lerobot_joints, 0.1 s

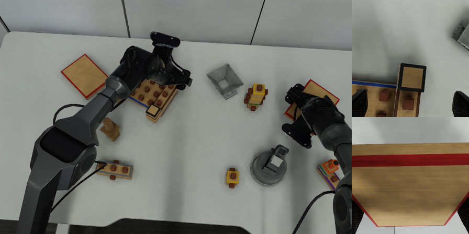R joints 2 111 -69 -37 27 -113, 461 -343 99, 51 -26 -82, 56 83 8, 95. L joints -25 137 -120 -4 50 -4, 523 44 94, 38 -26 -89, -35 -93 12, 84. Camera 28 -14 943, 40 4 -92, 9 -100 0
{"right_j1.pos": 2.4, "right_j2.pos": 110.8, "right_j3.pos": -69.4, "right_j4.pos": -37.5, "right_j5.pos": 27.3, "right_j6.pos": -112.7, "right_grip.pos": 95, "left_j1.pos": -25.5, "left_j2.pos": 136.6, "left_j3.pos": -119.6, "left_j4.pos": -4.3, "left_j5.pos": 50.1, "left_j6.pos": -4.0, "left_grip.pos": 84}

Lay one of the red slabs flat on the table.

{"right_j1.pos": 3.1, "right_j2.pos": 104.2, "right_j3.pos": -66.7, "right_j4.pos": -38.6, "right_j5.pos": 26.1, "right_j6.pos": -109.0, "right_grip.pos": 54, "left_j1.pos": -23.6, "left_j2.pos": 134.3, "left_j3.pos": -116.7, "left_j4.pos": -8.9, "left_j5.pos": 51.3, "left_j6.pos": -5.4, "left_grip.pos": 100}
